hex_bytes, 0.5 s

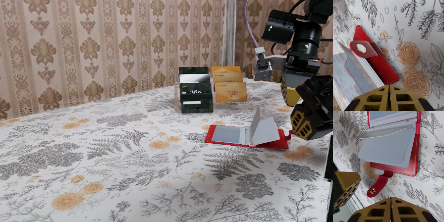R 270 156 573, -35 75 -56, 24 65 72, 0. L 241 181 461, -27 79 55, 32 61 -72, 0. Camera 228, 0 30 95, 100 0 0

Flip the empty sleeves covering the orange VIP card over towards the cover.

82B8318DA8048067EAFFF80882D97E8117F67E0FFF
